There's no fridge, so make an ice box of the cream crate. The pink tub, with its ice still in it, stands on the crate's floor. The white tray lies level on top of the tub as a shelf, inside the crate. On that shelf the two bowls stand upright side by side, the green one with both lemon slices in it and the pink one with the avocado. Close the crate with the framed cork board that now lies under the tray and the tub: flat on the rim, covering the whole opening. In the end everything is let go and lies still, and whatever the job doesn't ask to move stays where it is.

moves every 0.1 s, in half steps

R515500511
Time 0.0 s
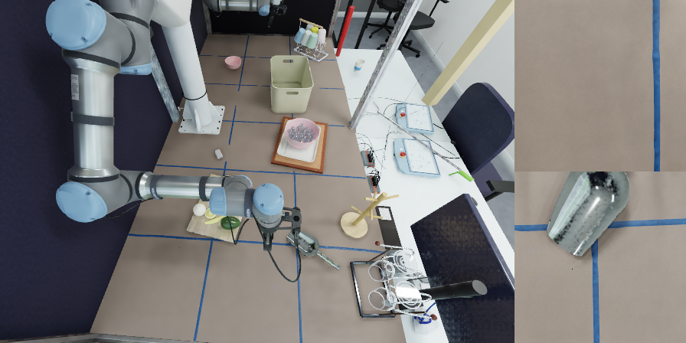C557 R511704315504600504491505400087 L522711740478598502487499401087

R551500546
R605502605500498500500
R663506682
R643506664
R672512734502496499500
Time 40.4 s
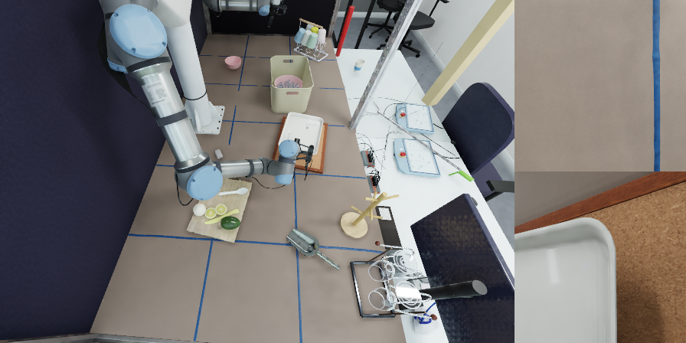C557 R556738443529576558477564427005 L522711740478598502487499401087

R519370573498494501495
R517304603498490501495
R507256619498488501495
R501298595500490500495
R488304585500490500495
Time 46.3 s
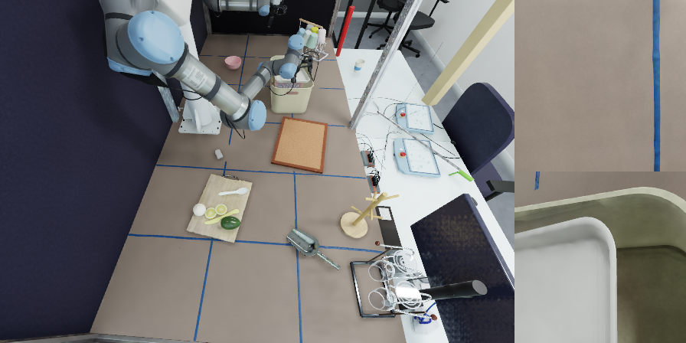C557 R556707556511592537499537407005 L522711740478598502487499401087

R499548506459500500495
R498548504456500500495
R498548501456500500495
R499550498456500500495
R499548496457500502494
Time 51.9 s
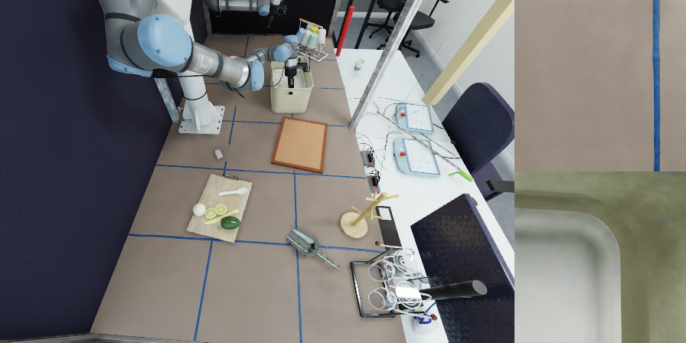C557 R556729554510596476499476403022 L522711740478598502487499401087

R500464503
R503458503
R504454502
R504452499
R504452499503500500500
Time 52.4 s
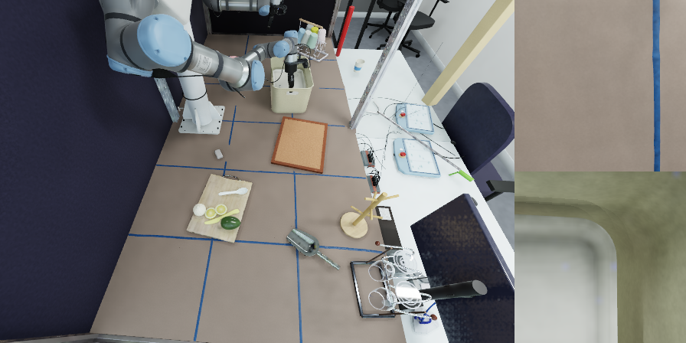C557 R556723556510596476499476403022 L522711740478598502487499401087

R504452499
R504452499506500501540
R504452499508500501540
R504452499510500500540
R504454499513500500540
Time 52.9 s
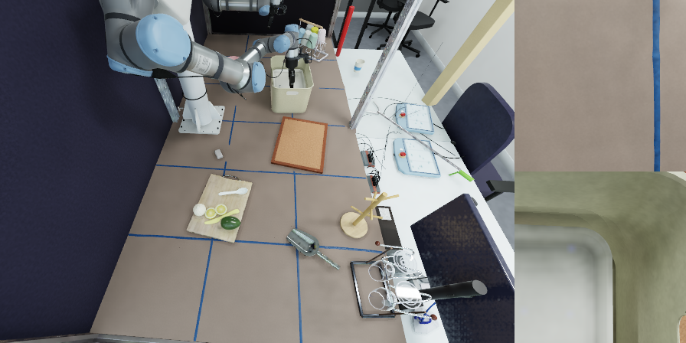C557 R556716557510597479500479402040 L522711740478598502487499401087

R504454499516502500540
R503452497517502499526
R503452497518502500512
R505452496520500499512
R505452496520500499500
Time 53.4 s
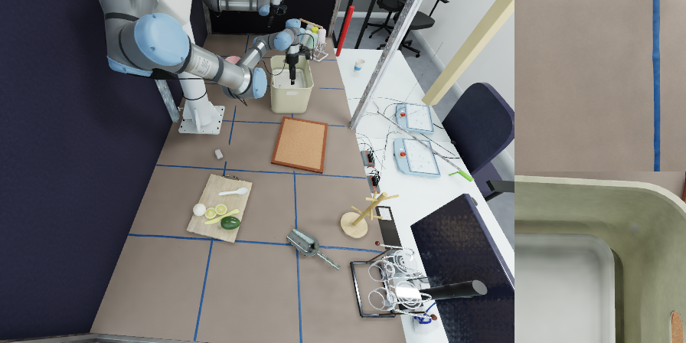C557 R556708557510599488499488401074 L522711740478598502487499401087

R505452496520500499500
R504452499520500499500
R504452499520500499500
R504464499516500500500
R503476497510500500500
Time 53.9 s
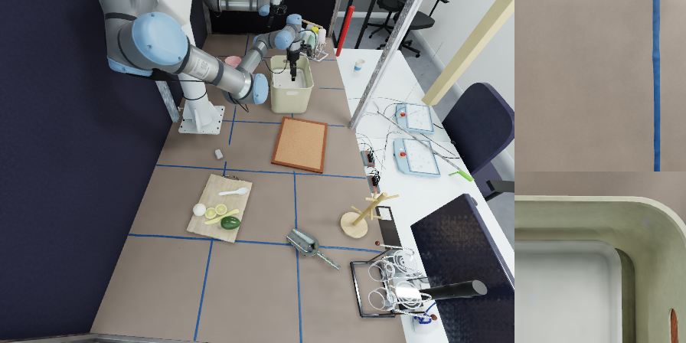C557 R556702558510599498500498400074 L522711740478598502487499401087

R505486496506502501500
R505494496
R505498496
R503498495
R503500495
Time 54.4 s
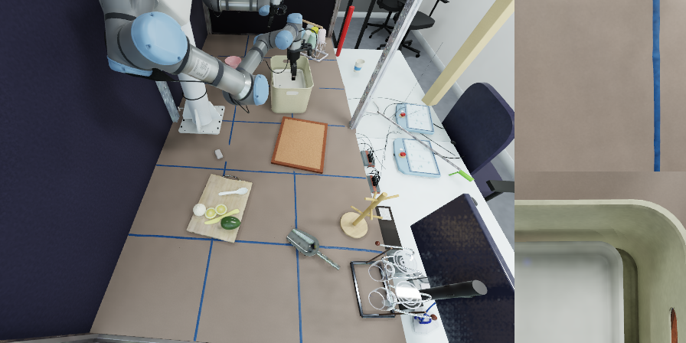C557 R556700557510599499499500400074 L522711740478598502487499401087

R502500496
hold
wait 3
R499500496
R495498478
R489496452500498503500
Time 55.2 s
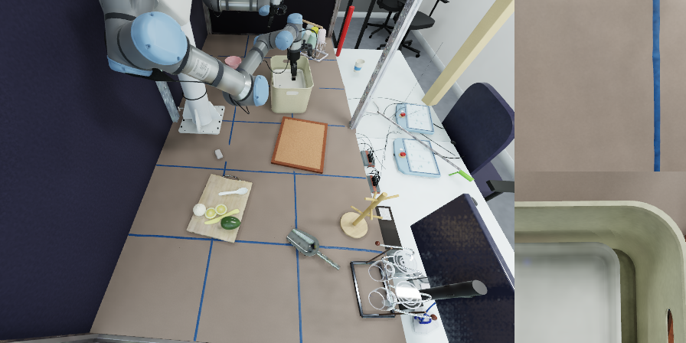C557 R556700556510599500499500400074 L522711740478598502487499401087

R481492420
R468486386499498506500
R456480355499500506500
R441472328499500508500
R426464307499500508500
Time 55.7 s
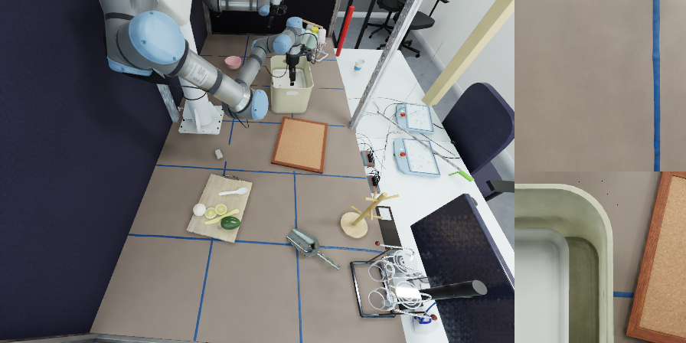C557 R551698539508600499499499400074 L522711740478598502487499401087

R411456291499500508500
R396450283500500510500
R387446282500500510500
R380442288500500510500
R380442304501500507500
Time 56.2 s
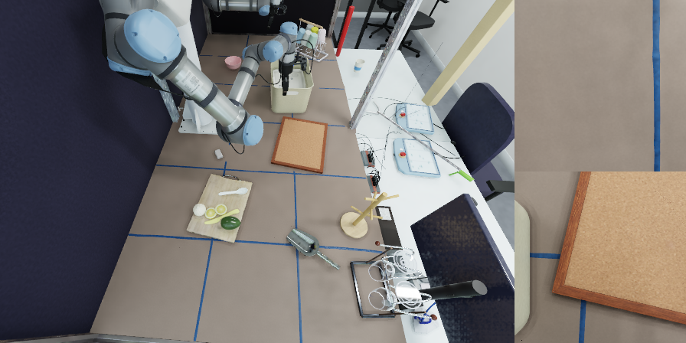C557 R536691507503600499499499400074 L522711740478598502487499401087

R387446326501500507500
R403454357
R426466395
R450478433
R471486462
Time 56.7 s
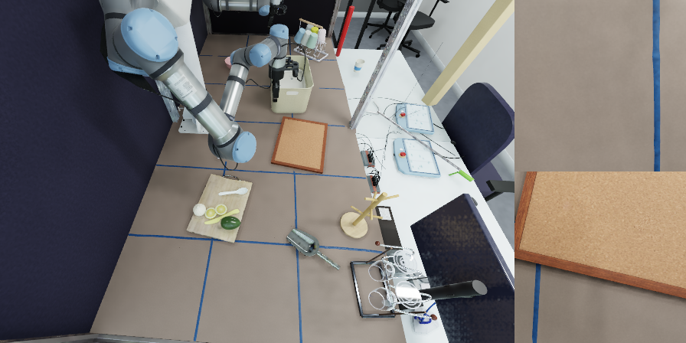C557 R523684487500600500499500400074 L522711740478598502487499401087

R485492481
R492496491
R497498497
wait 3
L500502497
L500506490503498500500
L497510477506496501500
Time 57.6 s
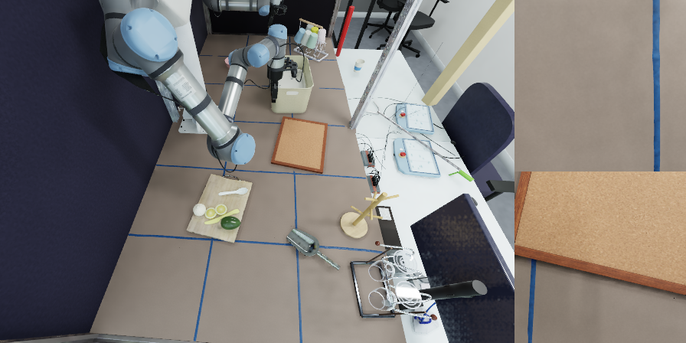C557 R521684485500600500499500400074 L522711740478598502488500401087

L494518461510492500500
L491524445513488500500
L487532431517486499500
L482536416519482498500
L478540401520480496500
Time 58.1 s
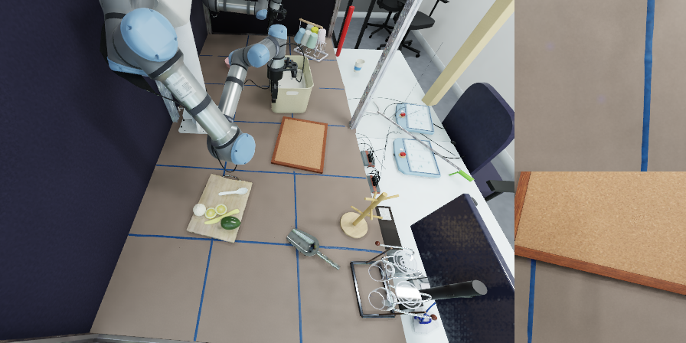C557 R521684485500600500499500400074 L520715731478597508494507400087

L472542391521478493500
L468542379521478493500
L462542373519476492500
L456538368517476489500
L450536365515474487500
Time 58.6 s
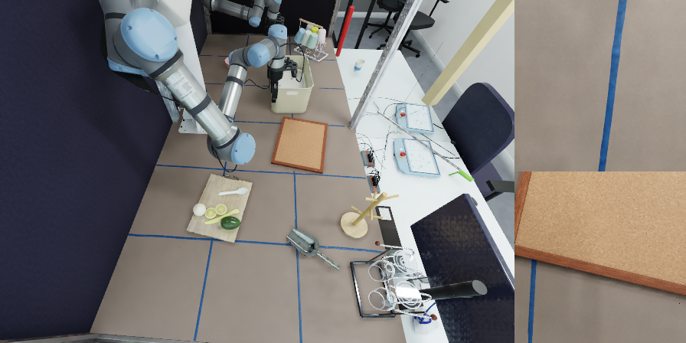C557 R521684485500600500499500400074 L516721713480597516506517402087

L446532366513474487500
L443526368510474487500
L442522374507474486500
L443516381505476488500
L445512392504478489500
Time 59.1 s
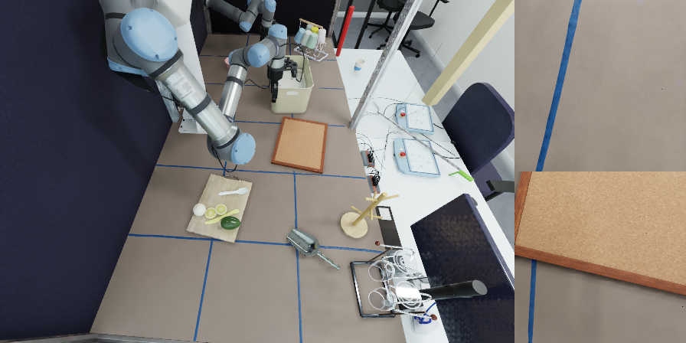C557 R521684485500600500499500400074 L508725694485597518521521405087

L451508409502482490500
L459506425501486492500
L468504446501490494500
L479502465499492496500
L488502479
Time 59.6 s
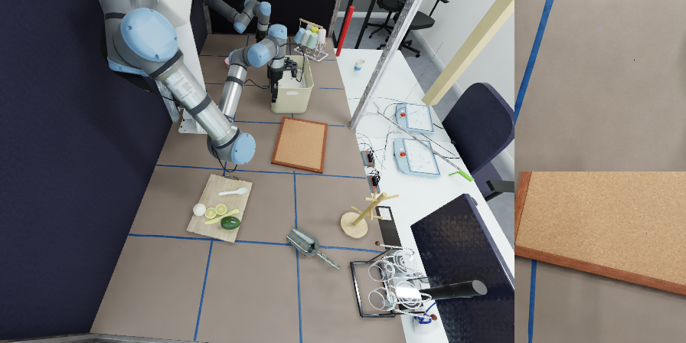C557 R521684485500600500499500400074 L502726684487598518528521406087

L494500489
L496500495
hold
hold
hold
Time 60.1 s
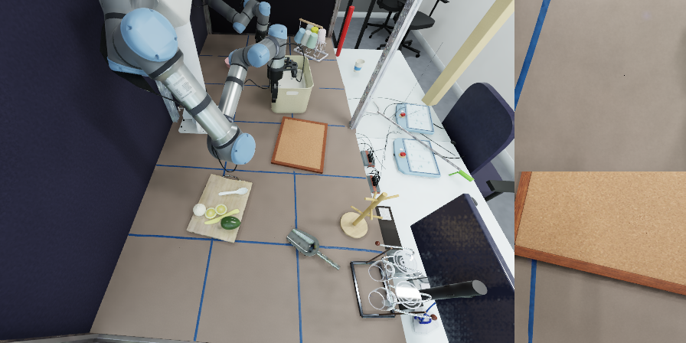C557 R521684485500600500499500400074 L501726683487598518530521407087

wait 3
L493504498
L472514492504500502500
L443526482508498501500
L406538471511496501500
L374544461514494499500
L347544453513490497500
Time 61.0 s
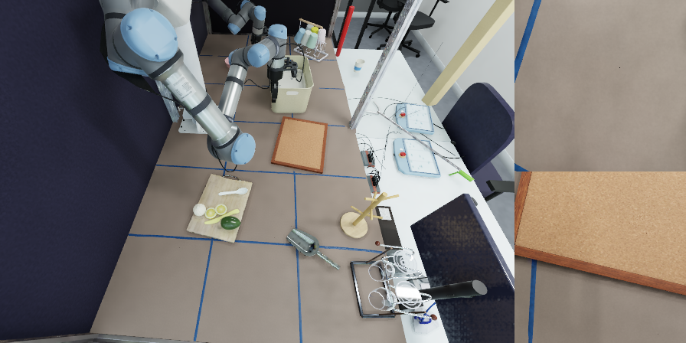C557 R521684485500600500499500400074 L491730679487597522531525408087

L327538448512488495500
L321526446509488492500
L322514445505486493500
L333500446502486493500
L351490449499486493500
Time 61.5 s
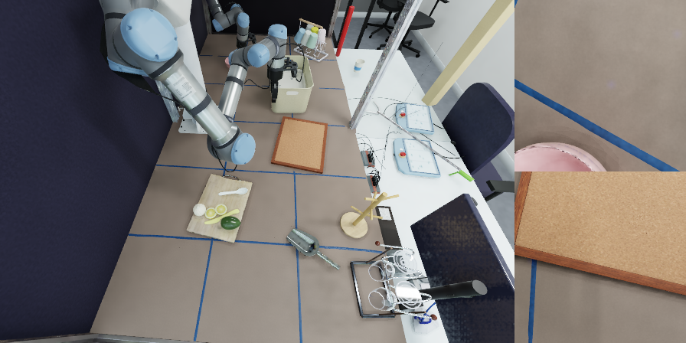C557 R521684485500600500499500400074 L465734671488596525537528412087

L376486457498488494500
L408486467497490497500
L441490479499492498500
L467492488
L483496496
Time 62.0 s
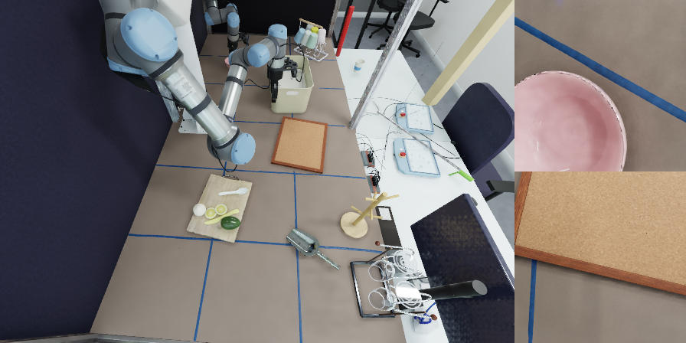C557 R521684485500600500499500400074 L452732667489596524542526413087

L493498498
hold
hold
hold
hold
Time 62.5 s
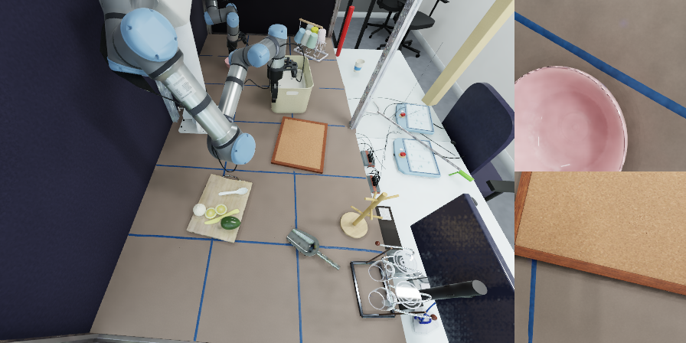C557 R521684485500600500499500400074 L451732666489596524543526414087

L505508503500500500487
L512516505500500500487
L518524509500500500473
L523530509498500501473
L526532510498502501472
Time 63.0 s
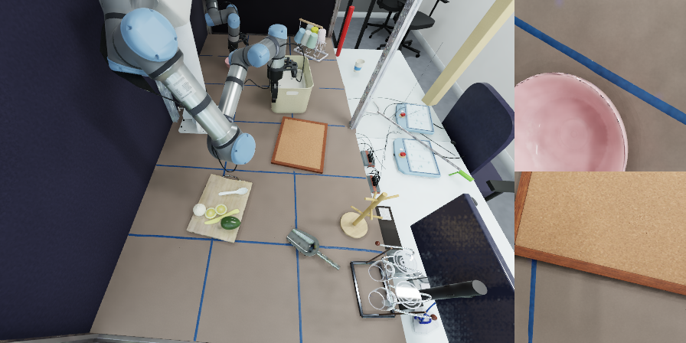C557 R521684485500600500499500400074 L453735667489596524543527414069

L526532510497502500474
L521526506499500498485
L518526506499500498478
L515526506500500500489
L512524505500500500491
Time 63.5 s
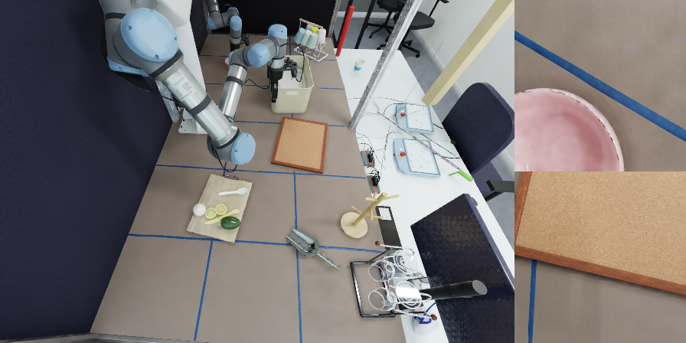C557 R521684485500600500499500400074 L456739669489597524543526413044

L511524507500500500487
L508524506500500500495
L507524505
L505522503
L503520503
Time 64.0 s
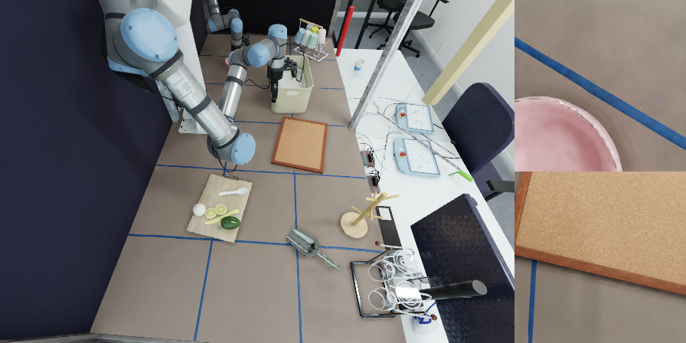C557 R521684485500600500499500400074 L457742670489596524543526414035

L501518502
L501518502
L500516500
L500516500
L500514500
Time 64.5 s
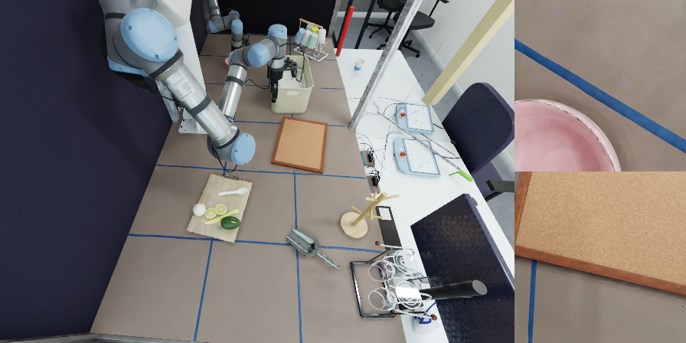C557 R521684485500600500499500400074 L457744670489596524543526414035

L500512500
L500512500
L500510500
L500510500
L500510500
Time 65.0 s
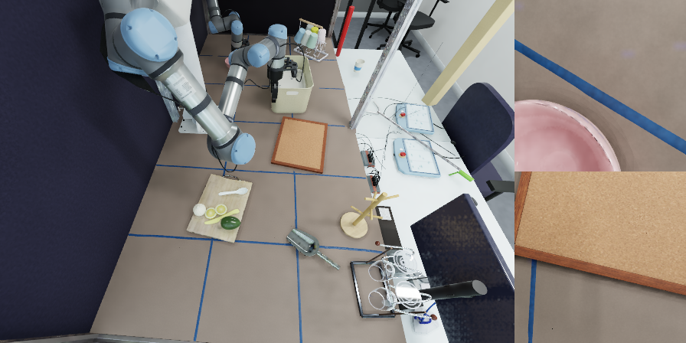C557 R521684485500600500499500400074 L457746671489596524543526414035

L500510500
L500510500
L500510500
L500510500
L500510500
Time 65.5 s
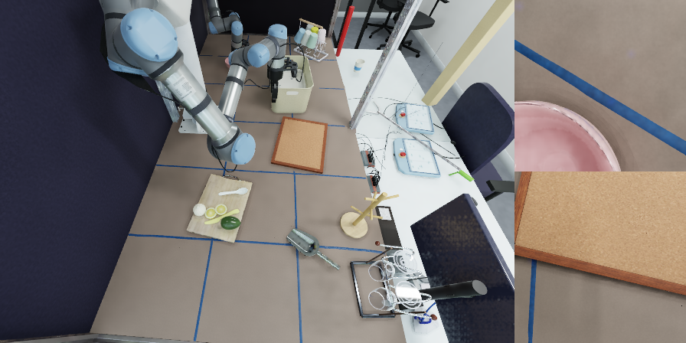C557 R521684485500600500499500400074 L457747671489596524543526414035

L500510500
L500510500
L500508500
L500506497
L500504497
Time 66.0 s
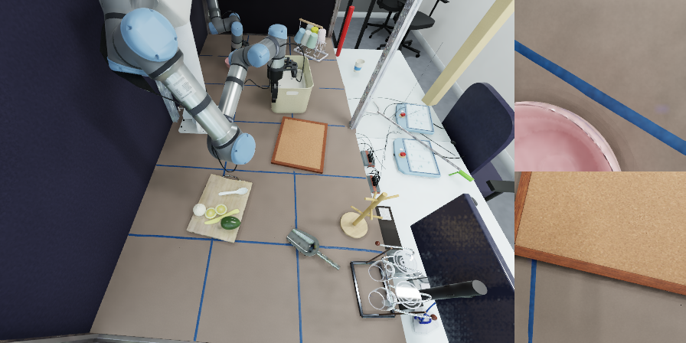C557 R521684485500600500499500400074 L456748671489596524543526413035

hold
hold
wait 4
L500498500500500500465
L500498500500500500465
L500498500500500500465
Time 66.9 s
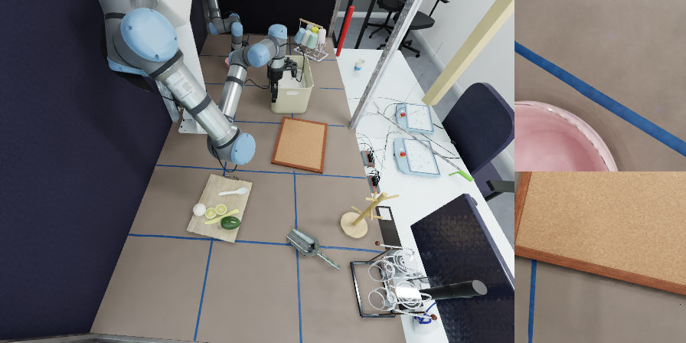C557 R521684485500600500499500400074 L456748671489597524543526413028

L500498500
L500498500500500500478
L500500503500500500492
L500500503500500500495
L500500503500500500495
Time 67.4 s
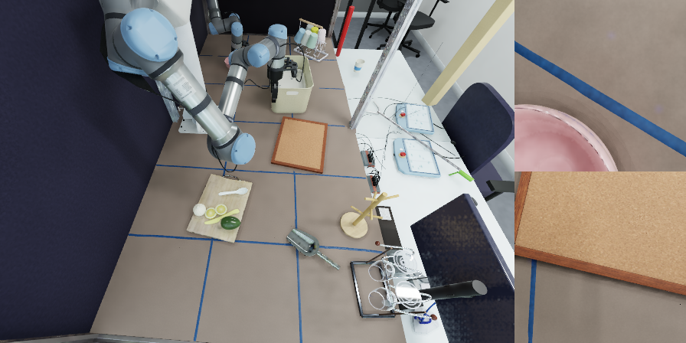C557 R521684485500600500499500400074 L456748671489597523543526413005

L500500503500500500495
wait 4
L500490500
L500478500
L500466500
L500458497
L500452497
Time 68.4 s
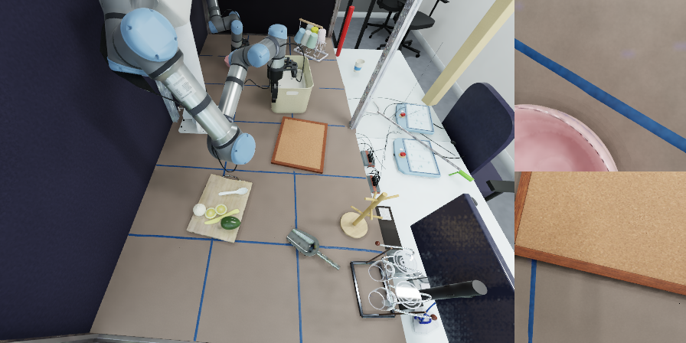C557 R521684485500600500499500400074 L456745671489597524543526413005

L500452497
L500462497
L502474499
L502484499
L502492499
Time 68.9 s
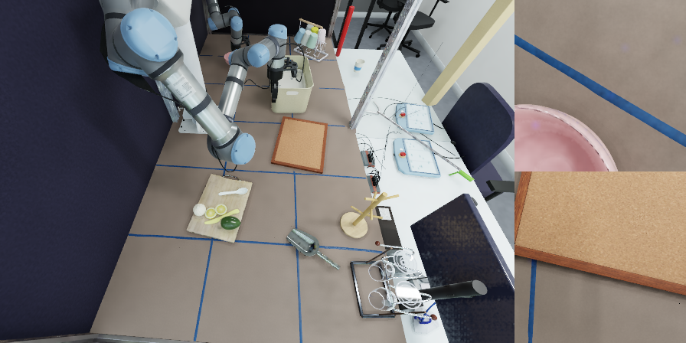C557 R521684485500600500499500400074 L457740671489597524543526413005

L499494498
L499496498
hold
hold
hold
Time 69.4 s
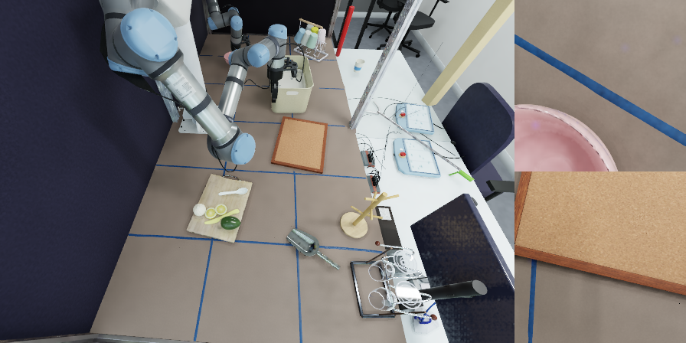C557 R521684485500600500499500400074 L456739671489597524543526413005

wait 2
L503502495
L512506483500504500495
L525510461500506500495
L542512432499510498495
L560512404499514498495
L580506377499518498495
